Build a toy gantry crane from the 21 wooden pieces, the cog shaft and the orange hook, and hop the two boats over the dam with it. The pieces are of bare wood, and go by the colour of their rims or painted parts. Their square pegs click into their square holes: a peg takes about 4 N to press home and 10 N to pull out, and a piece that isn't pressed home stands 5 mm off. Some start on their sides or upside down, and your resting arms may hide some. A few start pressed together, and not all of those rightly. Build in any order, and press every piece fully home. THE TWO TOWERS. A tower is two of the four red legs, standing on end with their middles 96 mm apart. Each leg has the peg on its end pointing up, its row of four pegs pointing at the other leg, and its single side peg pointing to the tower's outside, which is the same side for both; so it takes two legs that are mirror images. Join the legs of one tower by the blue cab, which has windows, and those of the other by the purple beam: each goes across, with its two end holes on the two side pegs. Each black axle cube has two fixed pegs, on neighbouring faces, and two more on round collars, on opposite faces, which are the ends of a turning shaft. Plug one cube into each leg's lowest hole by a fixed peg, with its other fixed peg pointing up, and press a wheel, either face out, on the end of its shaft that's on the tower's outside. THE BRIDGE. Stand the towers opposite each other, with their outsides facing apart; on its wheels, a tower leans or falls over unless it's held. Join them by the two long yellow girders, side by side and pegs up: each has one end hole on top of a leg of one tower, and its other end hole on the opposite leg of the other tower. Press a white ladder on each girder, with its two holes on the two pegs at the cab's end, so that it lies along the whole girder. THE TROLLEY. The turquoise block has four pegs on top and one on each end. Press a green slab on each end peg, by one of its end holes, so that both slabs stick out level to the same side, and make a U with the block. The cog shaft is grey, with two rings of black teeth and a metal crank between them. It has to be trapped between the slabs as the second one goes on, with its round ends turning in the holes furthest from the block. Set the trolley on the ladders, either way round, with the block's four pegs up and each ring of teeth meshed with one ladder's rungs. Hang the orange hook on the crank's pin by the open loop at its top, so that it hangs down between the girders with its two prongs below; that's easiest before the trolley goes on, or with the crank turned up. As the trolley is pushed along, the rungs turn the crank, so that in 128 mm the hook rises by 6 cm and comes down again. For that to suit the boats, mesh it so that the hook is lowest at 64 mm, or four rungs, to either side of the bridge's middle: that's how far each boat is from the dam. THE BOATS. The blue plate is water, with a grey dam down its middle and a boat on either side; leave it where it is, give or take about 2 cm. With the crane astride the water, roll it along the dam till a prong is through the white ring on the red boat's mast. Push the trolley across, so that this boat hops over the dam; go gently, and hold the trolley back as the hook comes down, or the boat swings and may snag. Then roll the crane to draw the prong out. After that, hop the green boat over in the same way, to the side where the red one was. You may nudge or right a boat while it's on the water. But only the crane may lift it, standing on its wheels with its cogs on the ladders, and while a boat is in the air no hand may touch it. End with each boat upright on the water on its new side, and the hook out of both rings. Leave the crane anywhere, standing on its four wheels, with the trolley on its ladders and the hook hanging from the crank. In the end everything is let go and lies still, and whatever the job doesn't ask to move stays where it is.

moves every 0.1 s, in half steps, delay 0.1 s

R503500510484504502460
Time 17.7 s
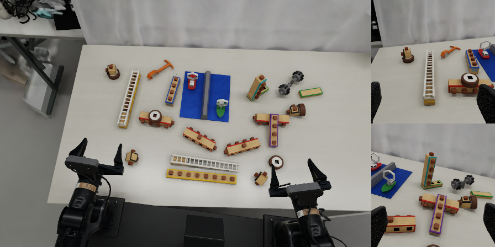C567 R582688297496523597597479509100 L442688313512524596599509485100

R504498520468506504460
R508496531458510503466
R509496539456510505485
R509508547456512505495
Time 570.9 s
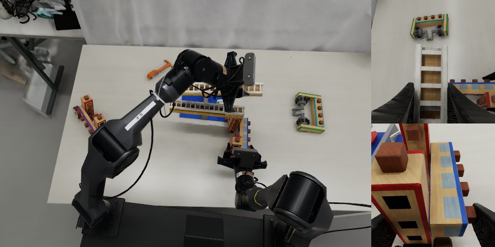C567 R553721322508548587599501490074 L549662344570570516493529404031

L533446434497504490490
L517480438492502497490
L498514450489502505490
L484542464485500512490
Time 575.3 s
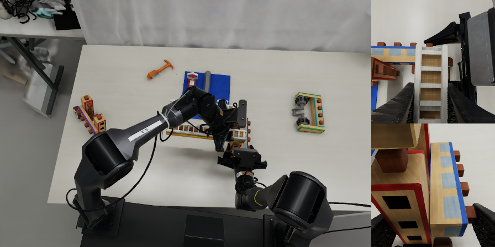C567 R553721322508548587599501490074 L541693321551586494488500401032

L496510500
L498508502
L498504502
hold
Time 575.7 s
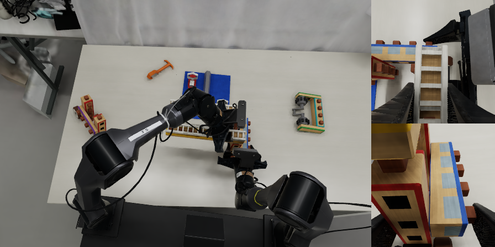C567 R553721322508548587599501490074 L541694321550586494488500401032

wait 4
L500504500500498500490
L502504502
L502506502
L502506500
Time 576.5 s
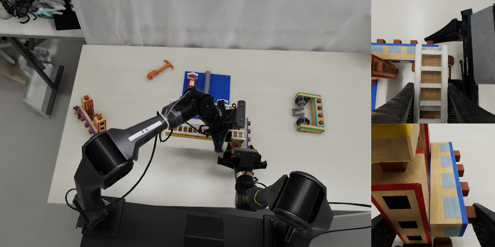C567 R553721322508548587599501490074 L541695321550586495489500401032

L502508500
L500508498
L500508498
L500510498
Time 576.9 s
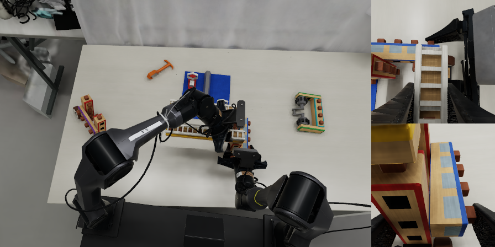C567 R553721322508548587599501490074 L541695321551586495489500401032

L502512500
L500514500
L500512500
L500510500
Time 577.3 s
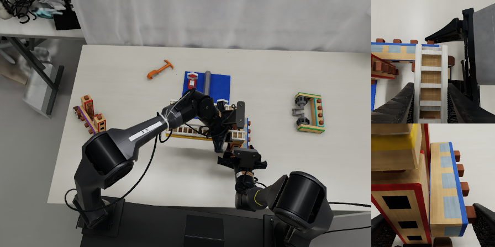C567 R553721322508548587599501490074 L541696321551586495489500401032

L500508500
L500508500
L500506500
L500506500
L500504500
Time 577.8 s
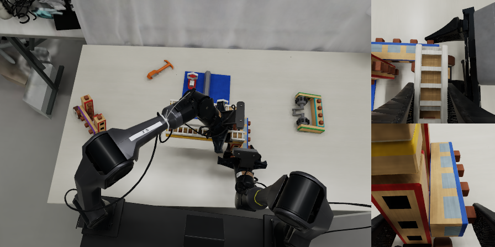C567 R553721322508548587599501490074 L541697321551586495489500401032

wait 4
L500508500
L500514500
L498524498498500504490
L496532496497498506490
L493536495497498508490
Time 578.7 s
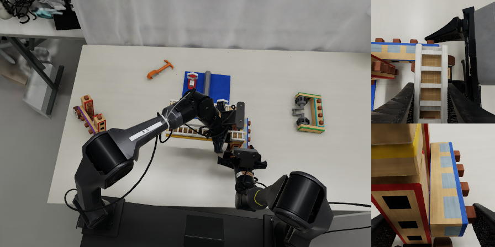C567 R553721322508548587599501490074 L541697321551586495489500401032

L494536497497500508490
L492538497495500509490
L489542495495500511490
L489544495495500511490
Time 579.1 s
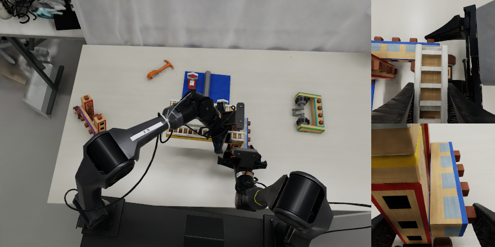C567 R553721322508548587599501490074 L541698321550586495489500401032

L487548493493500513490
L487552493493500513490
L487552493493500513490
L487550493493500513490
L487550493493500513490
L487552493493500513490
L487550493493500513490
L487550493493500513490
L487550493493500513490
L487550493493500513490
L487550493493500513490
L487550493493500513490
L487552493493500513490
L487550493493500513490
L487550493493500513490
L500500500500500500490
hold
L498506500
L500506500
L500506498500500502521
L500506498500500502521
L498506500500500502517
hold
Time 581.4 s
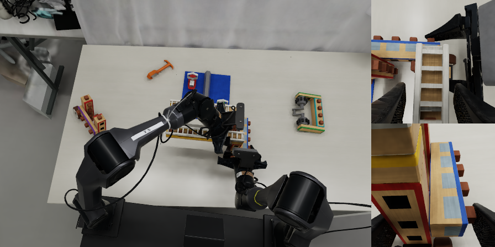C567 R553721322508548587599501490074 L541699321550587494489500401051

hold
hold
L500496498
hold
hold
hold
L500496498
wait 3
L490478499
L478456501
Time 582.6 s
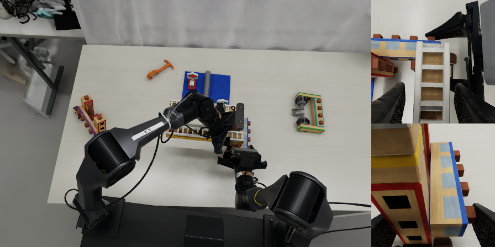C567 R553721322508548587599501490074 L540699321550587495489500401051

L477436509502500496500
L482426516503500494500
L501412530511498487528
L521402540516498480528
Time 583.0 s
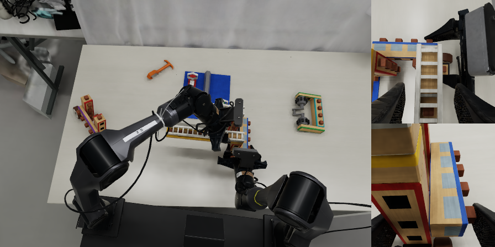C567 R553721322508548587599501490074 L539688322552585496488503401064

L531394543519498476514
L533390543521498473500
L531390539521498473500
L530388537521498473500
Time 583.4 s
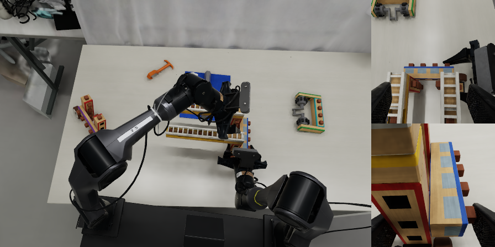C567 R553721322508548587599501490074 L545671329564577506490516402079

L528394533517494470500
L528402531510488465500
L523430528498480462500
L521444526489474459500
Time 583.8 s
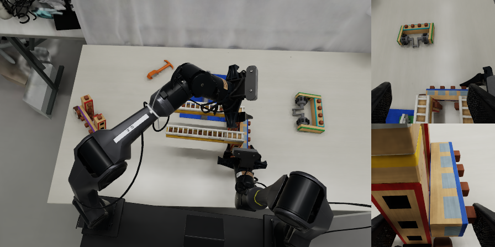C567 R553721322508548587599501490074 L550656333575565514497525403079

L513458529485470457500
L508470531481468460500
L498476536482466462500
L490476539480464464500
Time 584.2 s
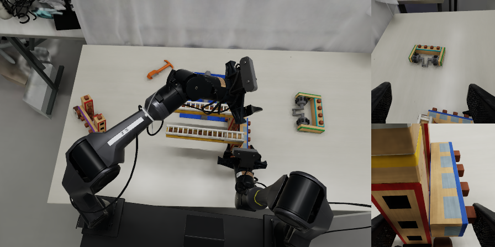C567 R553721322508548587599501490074 L552652335584550522517515403079

L483478544480462464500
L477482547482460464500
L467486550482460466500
L462490553482458470500
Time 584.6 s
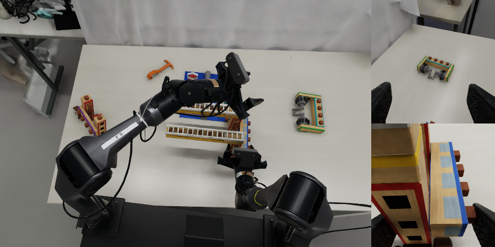C567 R553721322508548587599501490074 L550651341586538535537500407079

L454494554483458472500
L448500554483456472500
L440506553483454474500
L434510554485454476500
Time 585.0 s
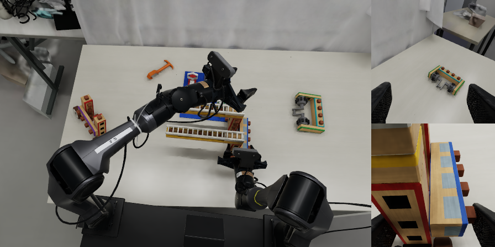C567 R553721322508548587599501490074 L543652347581531550556485419079

L425514551486452480500
L419518552486452480500
L415524548488452481500
L410526544488454483500
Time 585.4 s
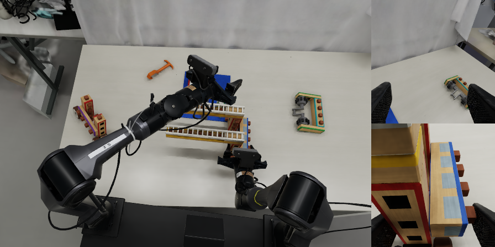C567 R553721322508548587599501490074 L533655353570529565571474434079

L433518532492466487500
L433518528495468491500
L427522527495466493500
L432520524495468493500
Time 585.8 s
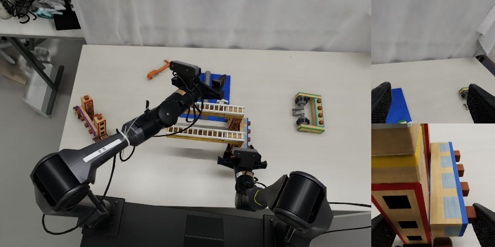C567 R553721322508548587599501490074 L523660357559529576580466451079

L426524523493466493500
L418526519491462493500
L421526517493466495500
L417528516494464497500
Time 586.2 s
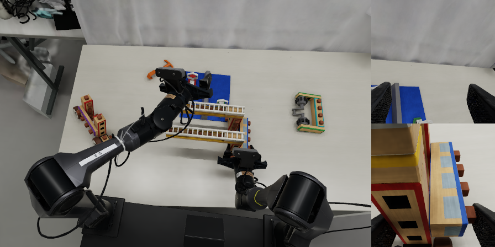C567 R553721322508548587599501490074 L510665359543531584587460470079

L413530512494464497500
L417528510494466497500
L414530506494464497500
L412530502494464499500
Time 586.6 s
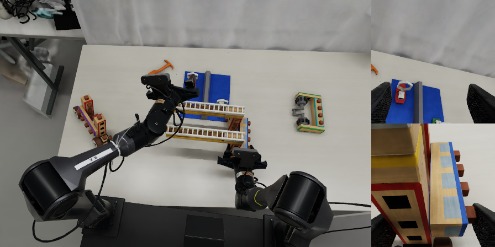C567 R553721322508548587599501490074 L498670360529534589590459486079

L418528501496466498500
L415530498496466498500
L411530494494464501500
L415528494494466501500
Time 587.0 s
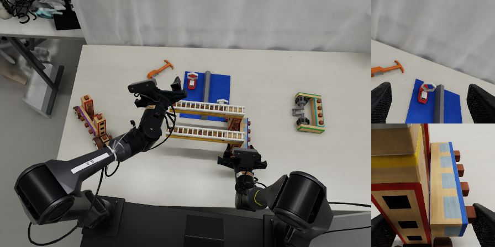C567 R553721322508548587599501490074 L486675358513537592591459503079

L414528490494466503500
L410528486496466504500
L416526485496470504500
L415526481496468504500
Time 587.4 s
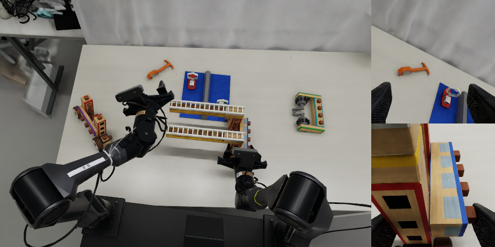C567 R553721322508548587599501490074 L475679356499539592590461517079

L413526478496466504500
L417524477496468504500
L416524473496468504500
L414524468497468506500
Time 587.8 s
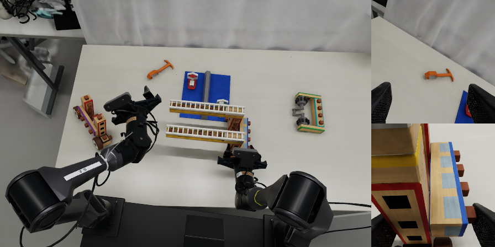C567 R553721322508548587599501490074 L463683352484540590587464532079

L420520469497470506500
L420524467495470509500
L419528463493470511500
L423530464493472513500
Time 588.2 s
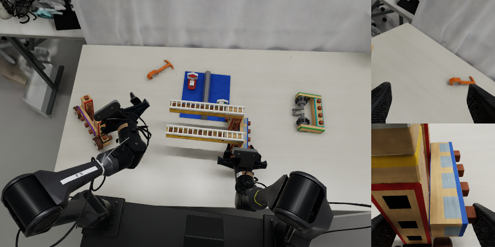C567 R553721322508548587599501490074 L451687347470541586583468545079

L436546469486478520500
L448562472481484524500
L461560478480488522500
L465568478477490527500
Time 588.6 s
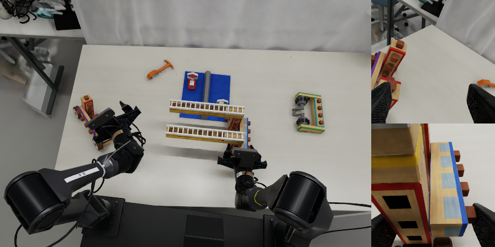C567 R553721322508548587599501490074 L442695342457544579581481555079

L465574476473492531500
L469560479477494525500
L467556478477496525500
L467554476477496525500
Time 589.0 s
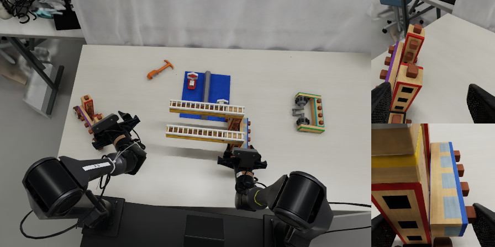C567 R553721322508548587599501490074 L438704339450547572582498558079

L467556474477496525500
L474538481484496518500
L474530483486496516500
L474528485488496516500
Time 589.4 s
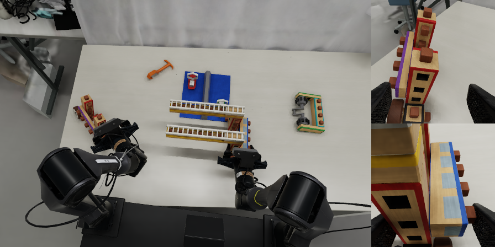C567 R553721322508548587599501490074 L435710336445549568581511558079

L474528485486496516500
L474524485487496514500
L477520489489498513500
L479520488489498511500
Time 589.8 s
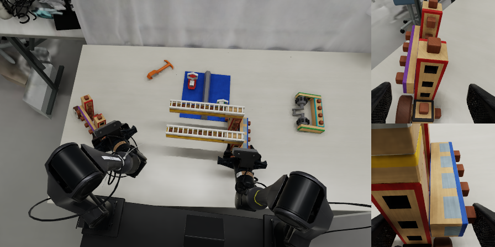C567 R553721322508548587599501490074 L433714334442549565580518557079

L479520488489498511500
L481520490491498511500
L483518492491500511500
L487512493495500509500
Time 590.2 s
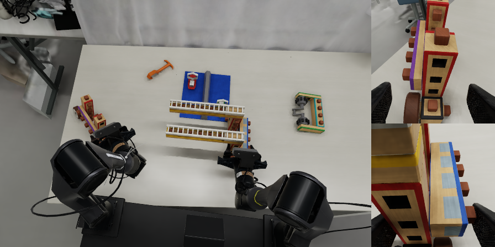C567 R553721322508548587599501490074 L431716332439549563579524557079

L489508495497498506500
L490506497
L492504497
L492504497
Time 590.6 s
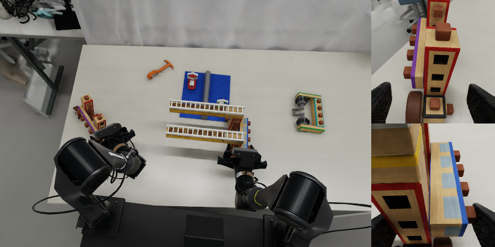C567 R553721322508548587599501490074 L431717332439549562578526557079

L492502499
L494500499
L496498498
L498498500
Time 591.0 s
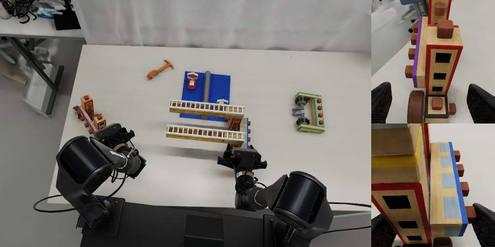C567 R553721322508548587599501490074 L430717332438549562578527557079

L498500500
hold
hold
hold
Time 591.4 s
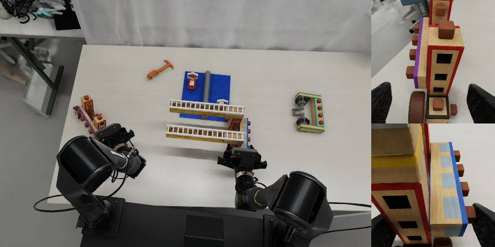C567 R553721322508548587599501490074 L430717332438548561577527557079

hold
L487508512
L476514521
L475518525
L486516518
L492516515
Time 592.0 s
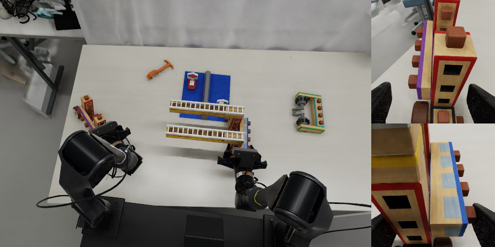C567 R553721322508548587599501490074 L425719335436547561577528558079

L491516513
L491516513
L493516513
L497512508
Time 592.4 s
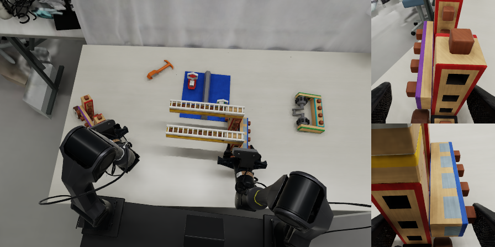C567 R553721322508548587599501490074 L423720337436547561577528558079

L499512510
L497512510500502498500
L499512510
L501508508
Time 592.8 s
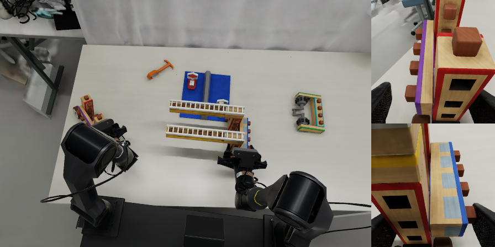C567 R553721322508548587599501490074 L422722338437547561577529557079

L501506508
L501504506
L502502504
L504502504500502498460
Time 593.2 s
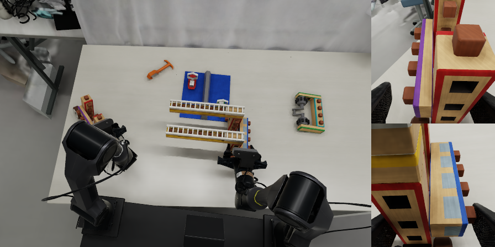C567 R553721322508548587599501490074 L421722339437547562577529557079

L504502504500502498460
L504502504500500498460
L502502502500500498460
L504502502500500498460
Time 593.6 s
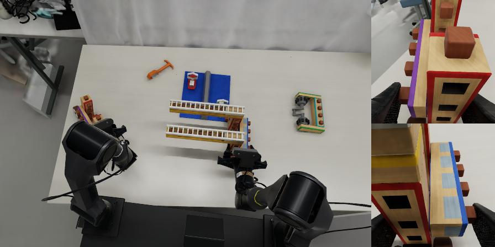C567 R553721322508548587599501490074 L421722339437547562577528557059

L504502502500500498460
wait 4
R502500500500498504490 L508480501500502498490
R504500500501498506490 L514458498500504498490
R504500500501500508490 L540458493500514496490
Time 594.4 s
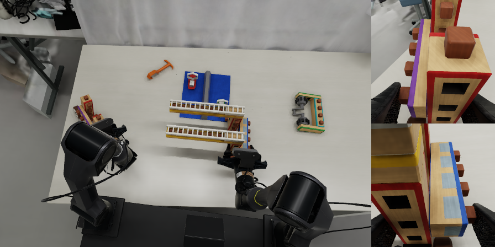C567 R553721322507548587600502491074 L422721339439550562578527556059

R506498499499500510490 L559462491504524498490
R508498499499502512490 L571470490508528497490
R510498499499502512490 L573478486508530497490
R508498499501502512490 L573482484508530497490
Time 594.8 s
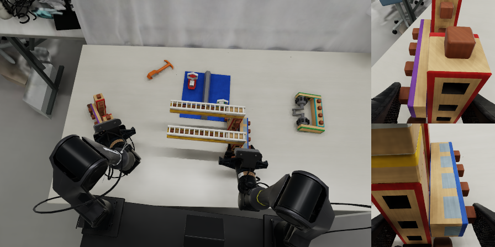C567 R553721322504548587600506492074 L435719338452553570588524542059

R510498499501504512490 L573484484508528497490
R508498499501504510490 L575482485509528495490
R506498499501504506490 L575482485509528495490
R506498499 L575482485509530495490
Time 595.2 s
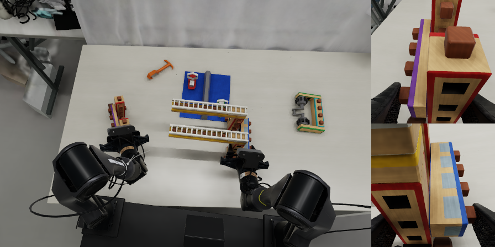C567 R554721322503548588599509492074 L450719335468554578595520525059

R506500501 L575482485509530495490
R506500501 L575482487509530493490
R504498500 L577480491511530493490
R504500500 L554480498511522495490
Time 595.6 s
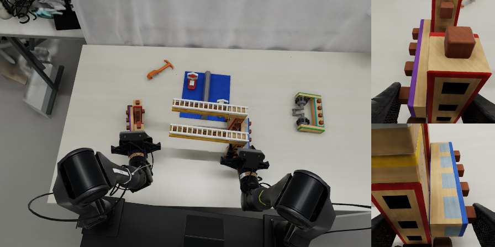C567 R554721322503548588599510491074 L462719332483555582598516509059

L552480500511520495490
L550480500512518497490
L552482498510518497490
L538484502510514497490
